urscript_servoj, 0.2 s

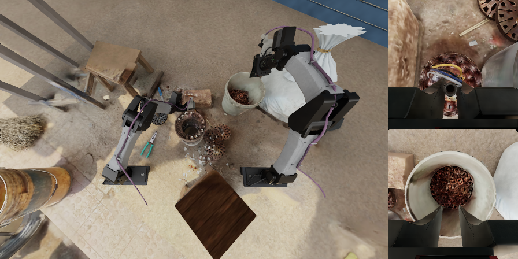R joints 3 137 125 -46 -3 -4, 564 -330 338, 54 8 -84, 14 -99 0, 30. L joints -27 161 97 11 50 43, 422 30 82, 0 -85 -52, -100 -2 4, 15. Camera 97 12 884, 24 0 -97, 1 -100 0
servoj([0.0582, 2.3868, 2.1860, -0.8012, -0.0460, -0.0705]) # right
rq_move(168) # right
servoj([-0.4691, 2.8138, 1.6939, 0.1841, 0.8708, 0.7557]) # left
rq_move(210) # left

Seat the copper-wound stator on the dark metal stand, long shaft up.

rq_move(166) # right
servoj([-0.4695, 2.7805, 1.7100, 0.1861, 0.9070, 0.7591]) # left
rq_move(255) # left
